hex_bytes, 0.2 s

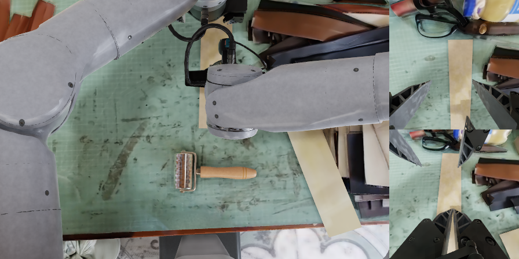R 54 855 248, 1 90 43, 100 0 -2, 0. L 23 850 342, 0 100 4, 100 0 -4, 83. Camera 909, 0 99 15, 100 0 0

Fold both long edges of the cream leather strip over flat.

7D77A286D7FD7F082DFE47F78A08728157AC7DA000
